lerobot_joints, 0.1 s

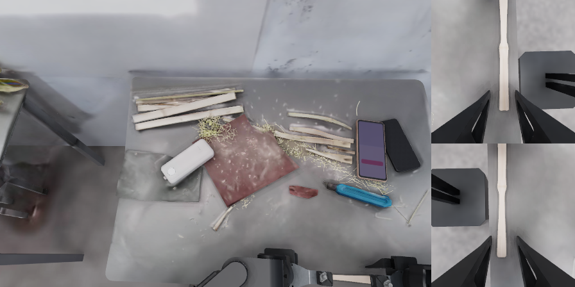R joints -27 44 33 -82 -40 72 55, 371 -248 29, 2 43 -90, 100 -2 1, 43. L joints 36 -12 -54 81 40 -42 -72, 374 -55 27, -1 -43 -90, -100 2 0, 43. Camera 409 103 764, 37 4 -93, 4 -100 -3
{"right_j1.pos": -27.4, "right_j2.pos": 43.8, "right_j3.pos": 33.1, "right_j4.pos": -81.6, "right_j5.pos": -40.4, "right_j6.pos": 72.1, "right_j7.pos": 54.9, "right_grip.pos": 43, "left_j1.pos": 36.0, "left_j2.pos": -11.5, "left_j3.pos": -54.4, "left_j4.pos": 81.3, "left_j5.pos": 39.9, "left_j6.pos": -41.6, "left_j7.pos": -71.5, "left_grip.pos": 43}

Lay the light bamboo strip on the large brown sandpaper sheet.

{"right_j1.pos": -26.6, "right_j2.pos": 44.4, "right_j3.pos": 34.3, "right_j4.pos": -81.8, "right_j5.pos": -38.4, "right_j6.pos": 70.9, "right_j7.pos": 51.9, "right_grip.pos": 40, "left_j1.pos": 35.8, "left_j2.pos": -12.5, "left_j3.pos": -56.1, "left_j4.pos": 81.8, "left_j5.pos": 38.8, "left_j6.pos": -41.0, "left_j7.pos": -69.8, "left_grip.pos": 40}
